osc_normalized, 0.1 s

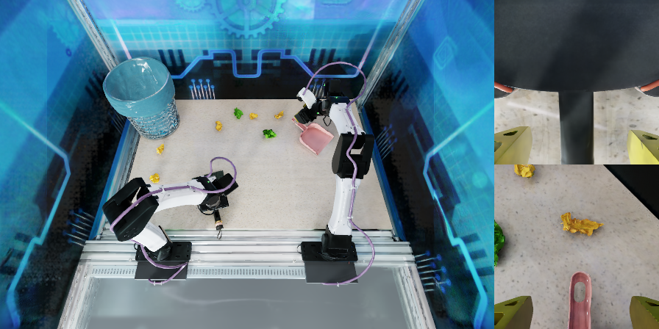R 577 -245 135, 52 47 -71, 76 -64 13, 56. L 186 130 24, 24 7 -97, 26 -97 0, 56. Camera -171 -9 967, 50 1 -87, 0 -100 -1

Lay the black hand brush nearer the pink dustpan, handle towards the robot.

[0.004, 0.002, 0.004, 0.000, 0.000, 0.000, -0.20, 0.000, 0.000, 0.000, 0.000, 0.000, 0.000, -0.20]
